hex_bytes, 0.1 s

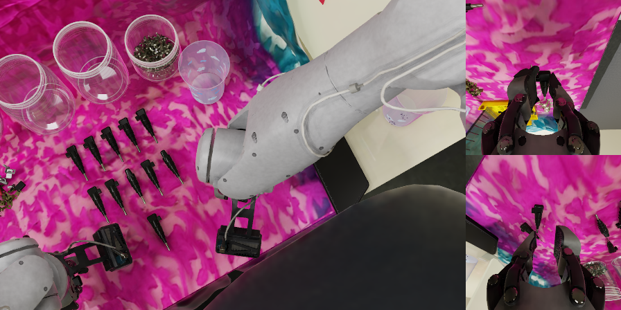R 7 978 143, 0 100 0, -99 0 12, 27. L -267 985 -20, 0 100 -1, 41 -1 -91, 14. Camera 1050, 0 98 20, 100 0 0

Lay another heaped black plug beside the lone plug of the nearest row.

7D47C57D18048028B1C4F8397FC7D97FD7F171CFFF
